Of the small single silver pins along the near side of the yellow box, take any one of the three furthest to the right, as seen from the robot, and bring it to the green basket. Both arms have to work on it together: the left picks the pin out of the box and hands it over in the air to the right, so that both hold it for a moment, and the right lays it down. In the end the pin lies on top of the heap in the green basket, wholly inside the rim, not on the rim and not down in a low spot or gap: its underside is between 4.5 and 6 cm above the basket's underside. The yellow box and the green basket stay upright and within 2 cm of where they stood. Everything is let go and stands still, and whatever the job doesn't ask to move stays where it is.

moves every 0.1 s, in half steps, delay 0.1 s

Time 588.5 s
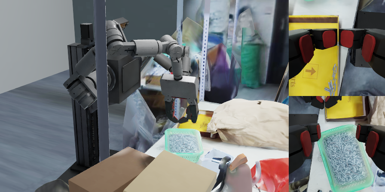C520 R553685667516589542593500464106e471575599 L553715705488590458405502532002e572660804 E500530

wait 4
L501504502
L499506503
L499504503
L501504502
L501506504
L501506504
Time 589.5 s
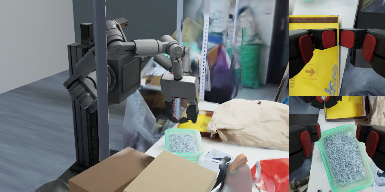C520 R553685666516589542593500464106e471575599 L553716705488590457405502532001e572661804 E500530

L501504502
L501504504
L500504504
L500504504
L501504504
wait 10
L500500504
L502500506
L502502506
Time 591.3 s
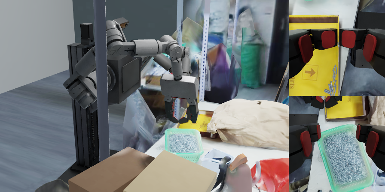C520 R553685666516589542593500464106e470575599 L553716705487590457405502532001e572661805 E500530

L500502506
L501502508
L503500507
L502502506
L500502506
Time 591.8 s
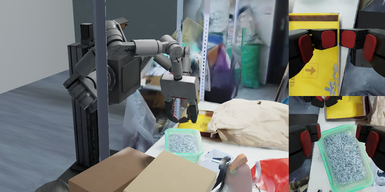C520 R553685666516589542593500464106e470575599 L553716706488590458405502532001e572661805 E500530

L500502506
L502502506
hold
hold
hold
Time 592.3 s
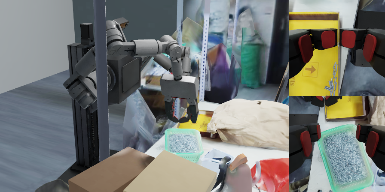C520 R553685666516589542593500464106e470575599 L554716707488590458405502532001e572660806 E500530

hold
R500500500499494498500 L499488503
R498502501498488494500 L498476501
R496502501497486493500 L499472498
R498500501499490496500 L501478497
R499502503499488496500 L504480499498502501500
R499502503497486493500 L505476496496502501500
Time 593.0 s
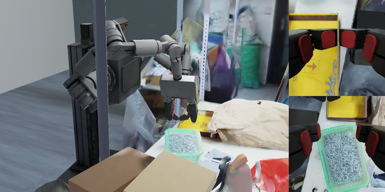C520 R552685666516590541596495474106e470575598 L554712708487590459405501533001e573658805 E500530

R499502503497486493500 L506472493494500502500
R499500503498490494500 L505480496
R499500503498490494500 L510484492492502501500
R499502503498488494500 L517484487488504502500
R498504505498486494500 L521484488487502505500
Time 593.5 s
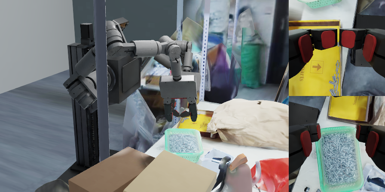C520 R552686667516590541598490485106e471576597 L556706706485587453406503534001e573657807 E500530

R497502503498490494500 L512488493491502504500
R497502503498488494500 L514492491489502504500
R498502505497484493500 L518490487485502506500
R498502507497484493500 L522492485483502506500
R498502507497484493500 L522494485481504507500
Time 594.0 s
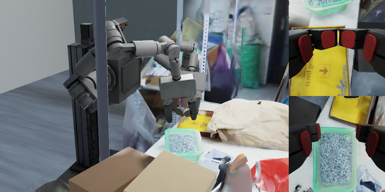C520 R551686668516590541599483497106e470576597 L561704703480580443407503536001e571663814 E500530

R497504510499484492500 L521498483481504507500
R497504508497486493500 L520500486485502506500
R497504510497484493500 L520500486483502506500
R496504512497482493500 L521500483481502507500
R498504511497484493500 L518500487484500508500
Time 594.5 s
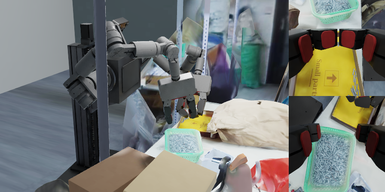C520 R550687671516590542597477513106e471577596 L567704699474569432408504538001e567670819 E500530

R497504516497484493500 L518500485483502506500
R497506520496482491500 L521500483481502507500
R498506518497486493500 L518500485486502508500e489516511
R499506520498488494500 L508500493493500505500
R498506524498490494500 L501498497
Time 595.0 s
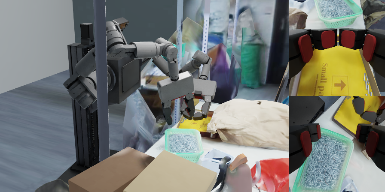C520 R550689675516589542592471526106e472577598 L571704696470558425408503539001e563675822 E500530

R500506528498490494500
R498504524499490496500
R502504523499494498500
R503504520
R503504520
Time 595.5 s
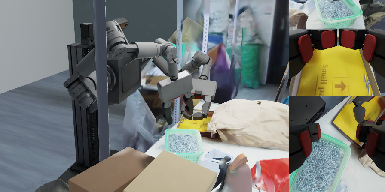C520 R549690681516590542589469532106e474577601 L571704696470558424408503539001e564675822 E500530

R505502518
R502502516
R503502514
R502502512
R504502511
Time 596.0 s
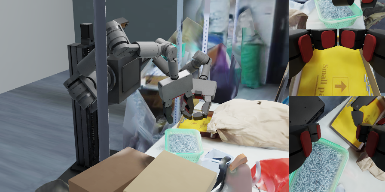C520 R550691685516590542589469532106e475578604 L571704696470558424408503539001e564675822 E500530

R504502509
R504502509
R504502509
R503500507
R503500507
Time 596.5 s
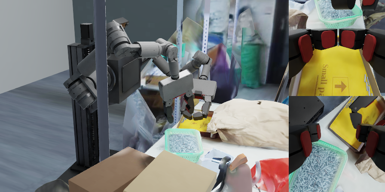C520 R551691687516589542589469532106e477578605 L571704696470558424408503539001e564675822 E500530

R503500507
R502502506
R501500504
R501500504
R502500506
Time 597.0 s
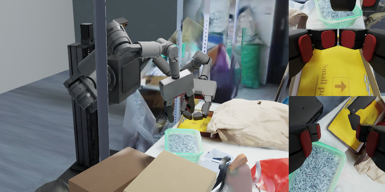C520 R552691689516589542589469532106e477578606 L571704696470558424408503539001e564675822 E500530

R502502506
R501502504
R501500504
R502500506
R502500506
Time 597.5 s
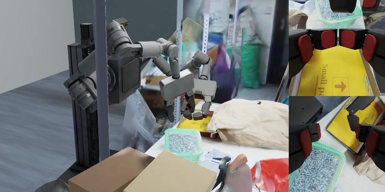C520 R553691690516589542589469532106e478579607 L571704696470558424408503539001e564675822 E500530

R501502504
R501500504
R501500504
hold
hold
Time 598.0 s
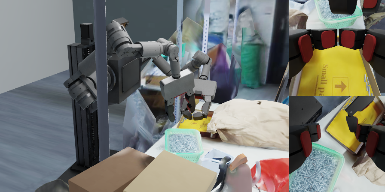C520 R553691691516589542589468532106e479579609 L571704696470558424408503539001e564675822 E500530

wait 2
R504502509
R508500516
R508500514
R507502512
R505504513
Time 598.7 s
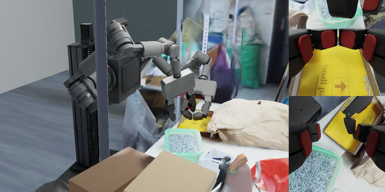C520 R555691694517589542589468532106e480580611 L571704696470558424408503539001e564675822 E500530

R505502513
R504504511
R504508511e512512498
R504508509e511514496
R503506507
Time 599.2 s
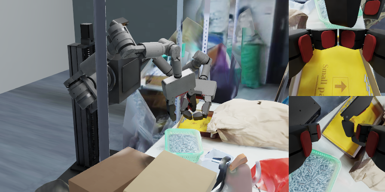C520 R556692698517589542589468532106e482582612 L571704696470558424408503539001e564675822 E500530

R502506506
R502506506
R501506504
R501506504
R503506503
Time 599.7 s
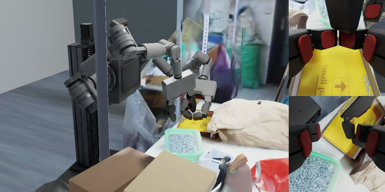C520 R556694698516589542589469532106e483583612 L571704696470558424408503539001e564675822 E500530

R501506504e507512491
R501504502e508512488
R503502501
R501504502
R501504502
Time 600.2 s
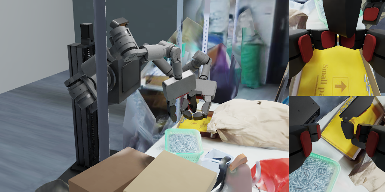C520 R557695699516589542589468532106e484585612 L571704696470558424408503539001e564675822 E500530

R501504502
R501504502
R501504502
R501504502e508512493
R503504501e507512491
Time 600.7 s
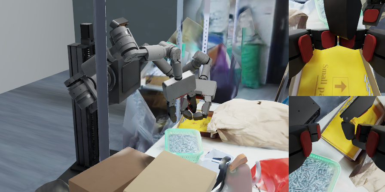C520 R557696700516589542589469532106e485585612 L571704696470558424408503539001e564675822 E500530

R503504501
R501504502
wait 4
R501502502
R501504502
R499506503
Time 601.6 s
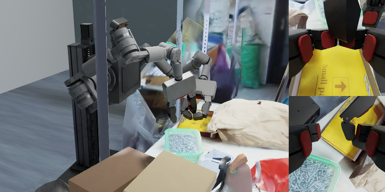C520 R557697700516589542589469532106e486587611 L571704696470558424408503539001e564675822 E500530

R501506504
R501504504
R501504502
R501504502e505510492
R499506503e507512491
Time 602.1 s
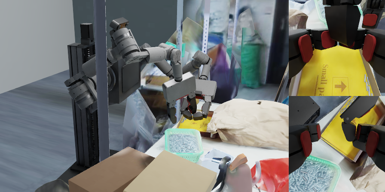C520 R558698701517589542589468532106e487588611 L571704696470558424408503539001e564675822 E500530

R501506502
R501504502
hold
R501504502
R501504502
R501504502
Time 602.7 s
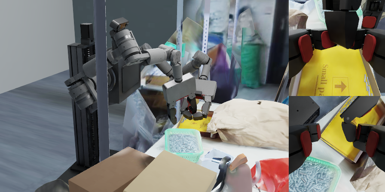C520 R557699701516589542589469532106e488589611 L571704696470558424408503539001e564675822 E500530

R501504502e506512493
Re505510492
hold
hold
hold
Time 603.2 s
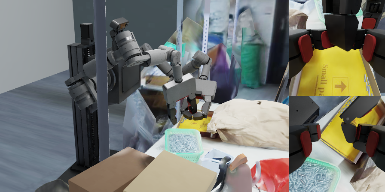C520 R557700702516589542589468532106e489591610 L571704696470558424408503539001e564675822 E500530

R501502502
R501504502
R501504502
R501504502
R501504502
R501502502
R501504504
R501504504e507514495
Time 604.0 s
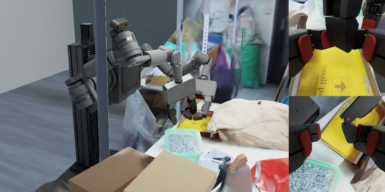C520 R557701702516589542589468532106e489591610 L571704696470558425408503539001e564675822 E500530

Re507514491
hold
hold
hold
hold
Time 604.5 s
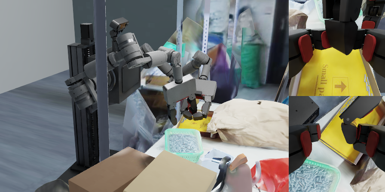C520 R558701703517589542589468532106e490593610 L571704696470558425408503539001e564675822 E500530

R501502502
R501504502
hold
R501502502
R501504504
R501504502
R501502502
R501502504e507512495
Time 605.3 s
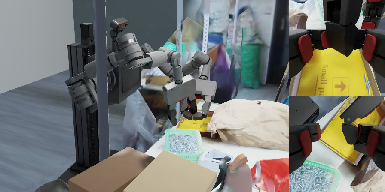C520 R558702703516589542589468532106e490594610 L571704696470558425408503539001e564675822 E500530

Re506512493
hold
hold
hold
R499496496
R498490494
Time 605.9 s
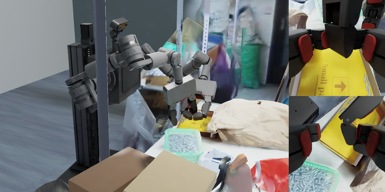C520 R558702704517589542589468532106e491595609 L571704696470558425408503539001e563675822 E500530

R496482491
R496478489
R499484492
R496484491
R495480487
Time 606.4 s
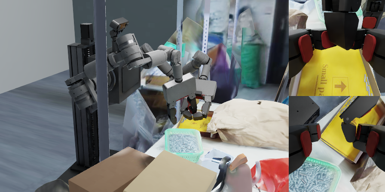C520 R557699701516589542590469532106e490593608 L571704696470558425408503539001e563675822 E500530

R497486493
R499494498
hold
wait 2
R501490497
R500478494
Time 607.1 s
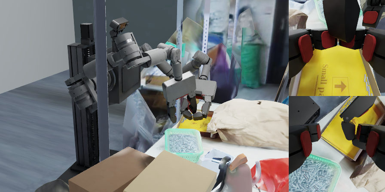C520 R556696700516589542590469532106e489592607 L571704696470558425408503539001e563675822 E500530

R500484496
R502482495
R500476494
R500478494
R497490497503500501500 L497504503504502499500
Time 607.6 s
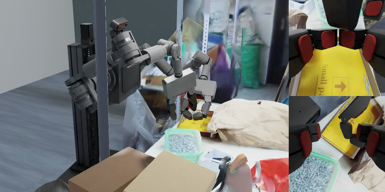C520 R557691698516589542590469532106e488591606 L571704696470558425408503539001e564674821 E500530

R496496500503500503500 L496506506509504495500
R496498500505500507500 L495510508512506493500
R491500499507500508500 L497510510515506494500
R489500498507500508500 L495512510517506494500
R489500500507502508500 L493512511518506491500
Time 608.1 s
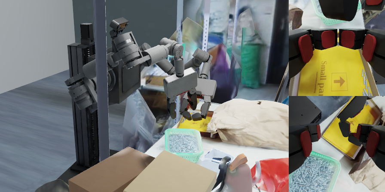C520 R555690698512588546591472531106e488593604 L570706698470568433410503543001e567669818 E500530

R489504500509500507500 L494512513518506491500
R489504500509500507500 L495512510516506492500
R494504500507500506500 L497510508512504493500
R494504502504500505500 L497508508512504493500
R494506502504500505500 L497508508512506493500
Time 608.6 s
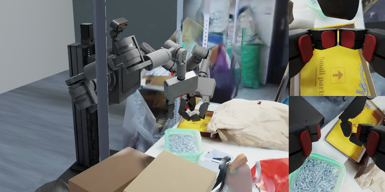C520 R553691698507586551593475529106e489597601 L568709701472578444412502548001e571662812 E500530

R494506502506500504500 L498508507511506494500
R496504501 L498506505509502496500
R496504501503498503500 L498506505507502497500
R496506501 L498506505507504495500
R497506503503500503500 L498506505507504495500
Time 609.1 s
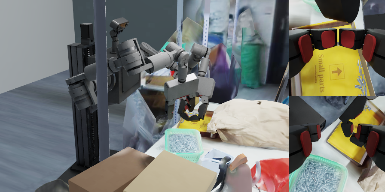C520 R552691699504584555593477528106e490599600 L568711702473583452414502551001e573657807 E500530

R497504503505500502500 L498506505507502495500
R496504501 L498504505507502495500
L499504503e497502482
R500502500 L501502502504502499500e497504480
R499504503503498501500 L501502502
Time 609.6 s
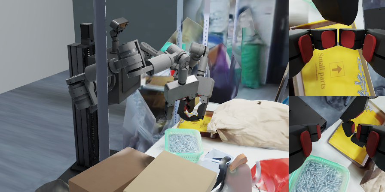C520 R551693699503583556593478528106e491601599 L567712703475586456415502553001e573655804 E500530

R499504503 L497504503506502498500
R498504501503500503500 L497504503505502496500
R498502501 L499502503505502496500
R499504503 L499504503
L499502503504500499500e496506482
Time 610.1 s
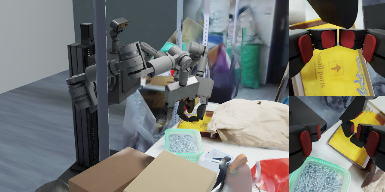C520 R551693699501582558593478528106e492603598 L567713704476588460416502554001e573654800 E500530

R498502501503498501500 L500504504504502499500e495506481
R498502501 L499504503503502497500
R499504503 L499504503505502496500
R499504503501500502500 L499504503506502498500
R498504501 L497504503
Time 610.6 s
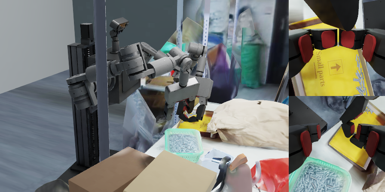C520 R550694700500581559594479528106e492604598 L566714704477590464417501555001e572654797 E500530

hold
Le496506491
Le496506491
hold
hold
